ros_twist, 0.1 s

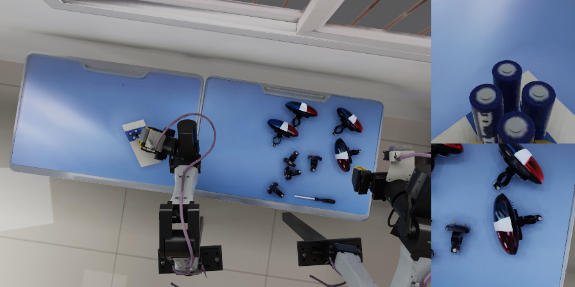R 279 -276 305, 48 -2 -87, -2 -100 1, 94. L 408 355 49, 33 88 -35, 94 -35 1, 23. Camera 333 132 1217, 4 -1 -100, -5 -100 0

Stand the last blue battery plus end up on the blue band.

right_twist: {linear: {x: 0.000, y: 0.000, z: 0.000}, angular: {x: 0.00, y: 0.00, z: 0.00}}
right_gripper: {position: 0.094}
left_twist: {linear: {x: 0.003, y: -0.011, z: 0.003}, angular: {x: 0.00, y: 0.00, z: 0.00}}
left_gripper: {position: 0.028}
